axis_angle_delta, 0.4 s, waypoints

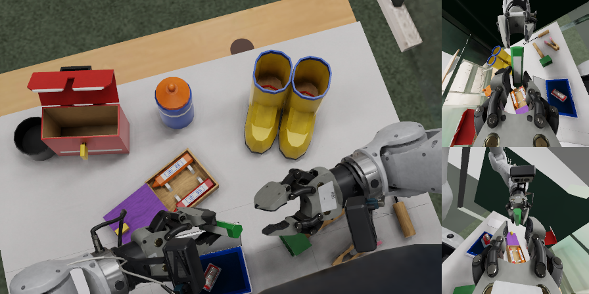R 286 -53 254, -14 97 17, 85 4 52, 36. L 301 24 225, 22 -92 -33, -85 -2 -52, 21. Camera 193 38 1048, 26 -7 -96, -28 -96 0

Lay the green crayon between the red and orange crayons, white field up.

right position: 0.2 0.0 -0.1; rotation: -0.64 -0.27 -0.72 0.4; gripper: 3.7
left position: 0.0 0.0 0.0; rotation: -0.91 -0.41 -0.07 0.1; gripper: 0.0
